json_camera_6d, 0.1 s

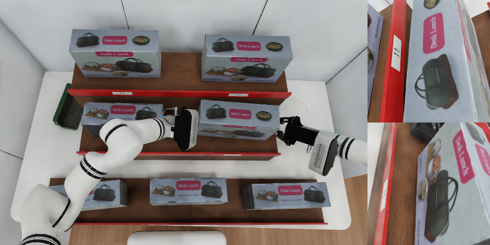R 296 11 815, -60 -26 75, 8 -96 -27, 23. L 34 -9 812, 52 -13 85, -7 98 19, 23. Camera 955, 3 -35 -94
{"right": {"position": [0.296, 0.011, 0.815], "rotation": [-0.794, 0.100, -0.600, 0.080, -0.960, -0.267], "gripper": 0.023}, "left": {"position": [0.034, -0.009, 0.812], "rotation": [0.852, 0.162, -0.498, -0.073, 0.979, 0.193], "gripper": 0.023}}

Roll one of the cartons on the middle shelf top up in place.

{"right": {"position": [0.279, 0.009, 0.819], "rotation": [-0.798, 0.101, -0.594, 0.077, -0.961, -0.266], "gripper": 0.024}, "left": {"position": [0.060, -0.008, 0.810], "rotation": [0.855, 0.171, -0.490, -0.079, 0.976, 0.204], "gripper": 0.023}}
